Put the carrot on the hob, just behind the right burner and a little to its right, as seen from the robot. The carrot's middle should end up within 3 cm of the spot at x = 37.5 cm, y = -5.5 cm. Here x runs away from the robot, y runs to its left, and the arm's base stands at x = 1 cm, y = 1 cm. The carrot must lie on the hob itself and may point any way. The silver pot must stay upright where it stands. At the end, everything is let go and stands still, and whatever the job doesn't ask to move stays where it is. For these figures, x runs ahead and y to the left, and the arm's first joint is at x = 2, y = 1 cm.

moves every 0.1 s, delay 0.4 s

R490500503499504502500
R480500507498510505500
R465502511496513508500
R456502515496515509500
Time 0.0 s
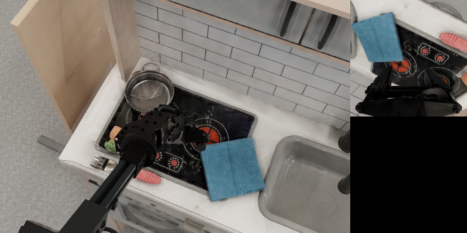C564 R505686326524595518403525500051

R451505516495515510500
R449507515494517511500
R458509512494517510500
R466512510495516510500
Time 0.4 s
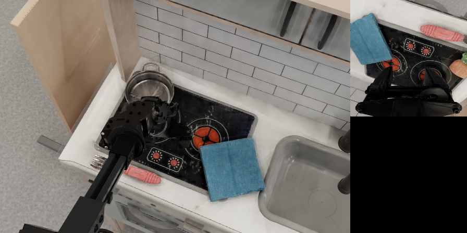C564 R493685330520597514403517517051

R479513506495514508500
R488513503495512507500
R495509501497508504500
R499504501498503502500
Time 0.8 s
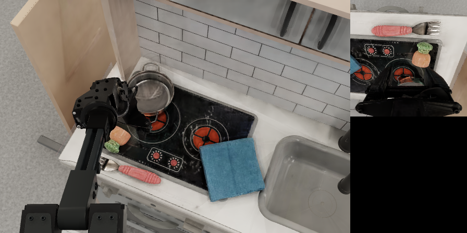C564 R475689335506600506409503542051

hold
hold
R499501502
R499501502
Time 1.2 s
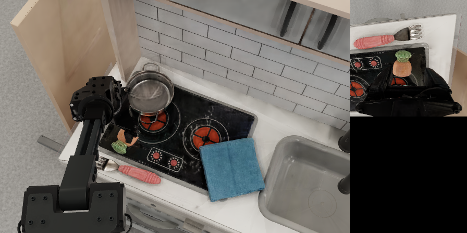C564 R473691335502600502412501548051

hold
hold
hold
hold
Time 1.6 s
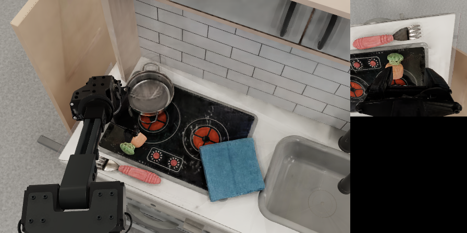C564 R473691336501600502412500548051

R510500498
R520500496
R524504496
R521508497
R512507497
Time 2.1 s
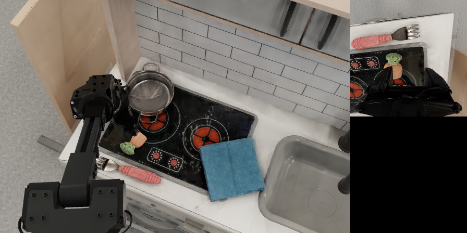C564 R473691336501600502413500549051

R505510499
R501513500
R501514499
R501510499
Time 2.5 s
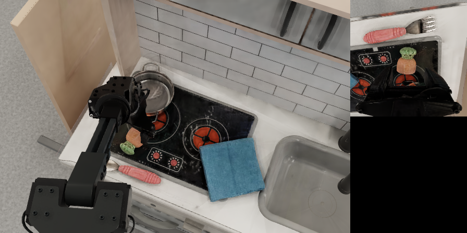C564 R481693335501600501413500550051

R501509499
R501509500
R501509500
R501509499
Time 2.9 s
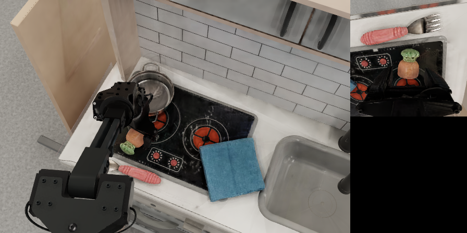C564 R481697335501600501413500550051

R501507500
R501505499500500499495
R500503500501500499495
R501502500501500499460
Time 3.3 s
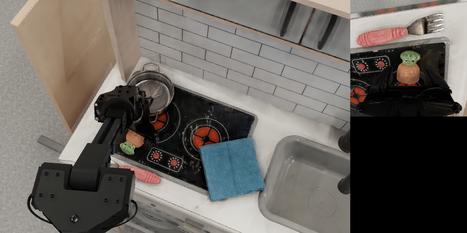C564 R481700335501600501413500550051

R501502500501500500460
R501502500501499500465
R500501500501499499466
R500501500500500500466
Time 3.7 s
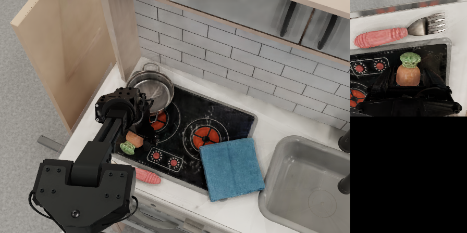C564 R481701335501600501413500550037

R500501500500500500466
hold
hold
hold
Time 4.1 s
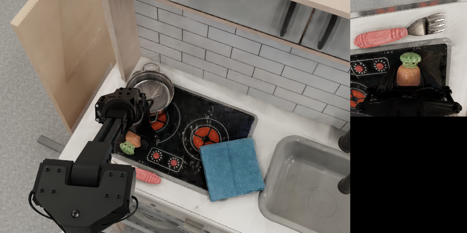C564 R481700335501600501413500550035

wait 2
R500490500
R501480500
R503474500
R505471501
R504480503
R502490501
R501495499
R501495499
R501495499
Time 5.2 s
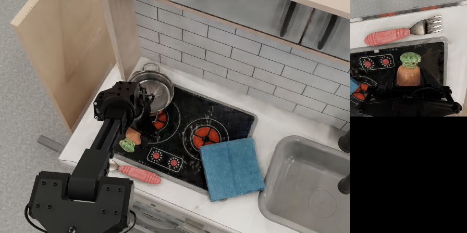C564 R482694335501600501414500551035

R501495499
R501497500
hold
hold
hold
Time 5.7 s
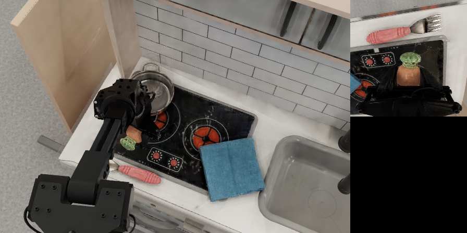C564 R482693335501600500414501551035

hold
hold
R507493503
R515487504
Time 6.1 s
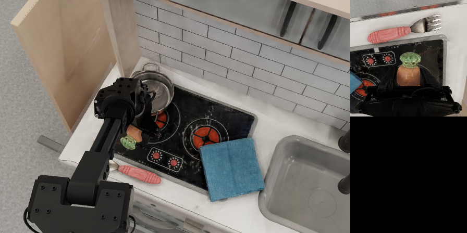C564 R483693335501600500414501551035

R526490509
R533497510
R534501510
R534504509
R534504510
R535503510
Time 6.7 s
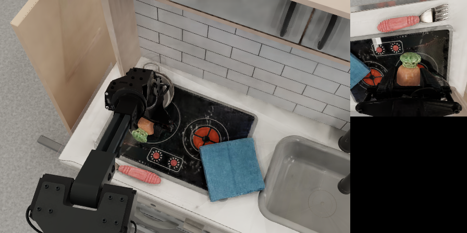C564 R493687338502600502413501549035

R534506509
R534509510
R534510510
R531515508
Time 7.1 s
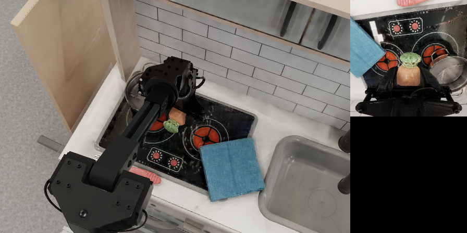C564 R508687343503600501413502549035

R525519506500501501490
R519518506
R514516506
R509510505
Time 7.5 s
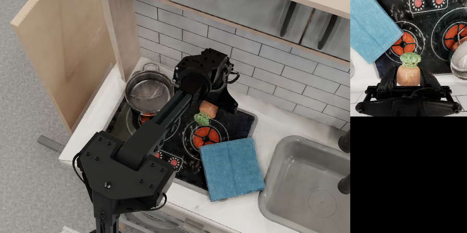C564 R520690346503600501413502550035

R505511503
R503512503
R502513503
R502512503
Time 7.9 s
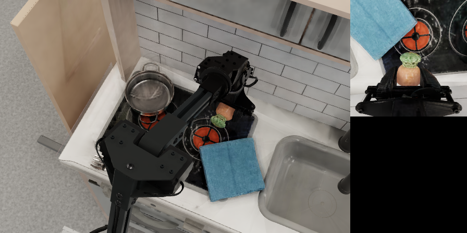C564 R525695347502600499413502550035

R501512503
R502511502
R502511502
R502510502
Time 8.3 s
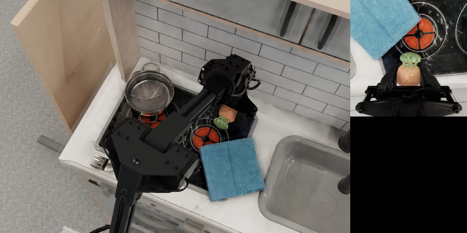C564 R526698347502600499413502550035

R501507502
R500504502
R500503502
R500503502
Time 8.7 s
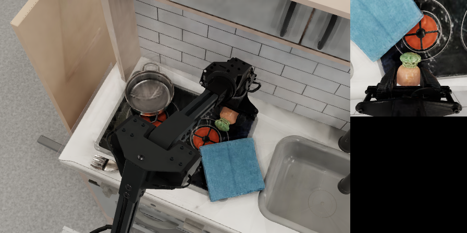C564 R527701348502600499413502550035

R500504502
R499503502
R500502501
R500502500
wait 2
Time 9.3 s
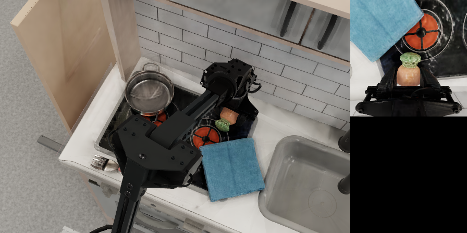C564 R527701348502600500414502550035

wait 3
R499501500500500501518
R500501500500500500518
R500501500500500500514
R500498500
R500497500
R500498499
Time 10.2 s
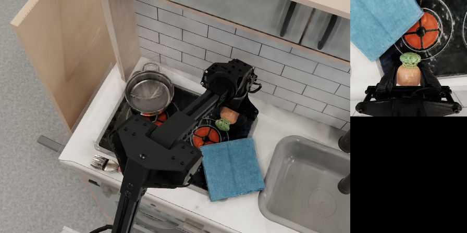C564 R527702348501600500414501550049

R500498501
R500490500
R500482500
R500473499
R501464500
R500468500
R501475500
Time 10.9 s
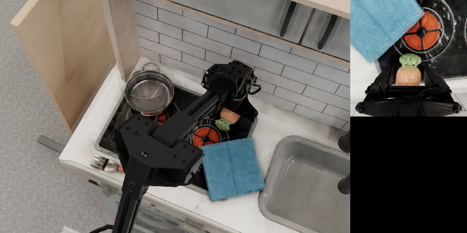C564 R527701348501600500414501550051

R500487499
R500495499
R500498498
R500497498
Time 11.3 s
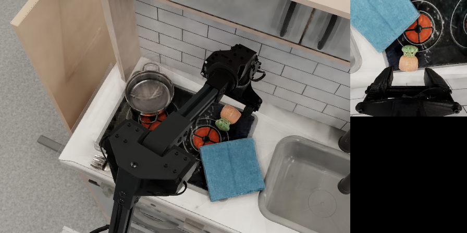C564 R527689349502600500414501550051

R500498498
R500498499
hold
hold
hold
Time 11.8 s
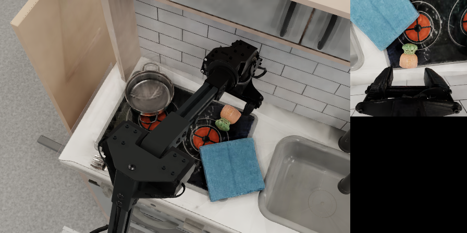C564 R527688349502600500414501550051

hold
hold
hold
hold
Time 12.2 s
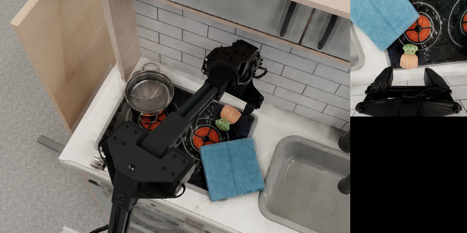C564 R527688348502600500414501550051

hold
hold
hold
hold
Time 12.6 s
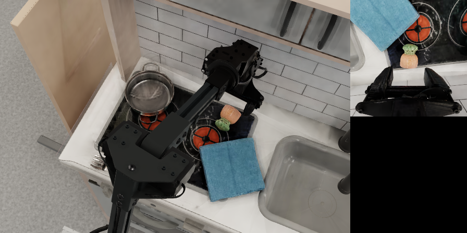C564 R527688348502600500414501550051

hold
hold
hold
hold
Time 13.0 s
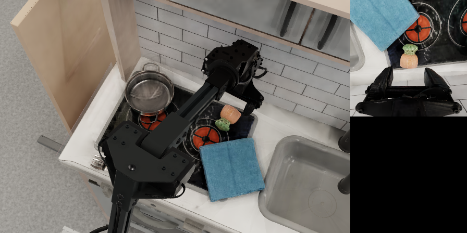C564 R527688348502600500414501550051

done
